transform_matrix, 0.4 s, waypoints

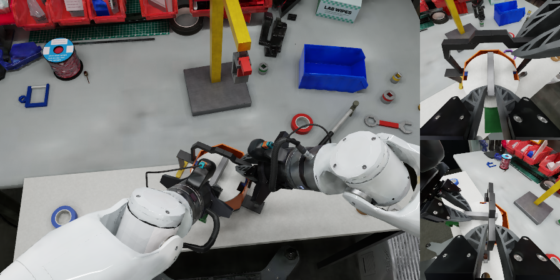R 375 -35 200, 38 54 -75, 85 -52 5, 9. L 348 28 153, 49 -32 -81, -54 -84 1, 12. Camera 94 51 899, 44 -4 -90, -8 -100 0
right matrix: 0.362 0.852 0.379 0.375 0.657 -0.522 0.544 -0.035 0.661 0.052 -0.748 0.200; gripper: 0.009
left matrix: 0.689 -0.537 0.488 0.348 -0.434 -0.844 -0.316 0.028 0.581 0.006 -0.814 0.153; gripper: 0.012

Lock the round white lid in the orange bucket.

right matrix: 0.362 0.852 0.379 0.375 0.657 -0.521 0.545 -0.035 0.662 0.052 -0.748 0.200; gripper: 0.000
left matrix: 0.698 -0.511 0.502 0.358 -0.411 -0.860 -0.303 0.020 0.587 0.005 -0.810 0.152; gripper: 0.000
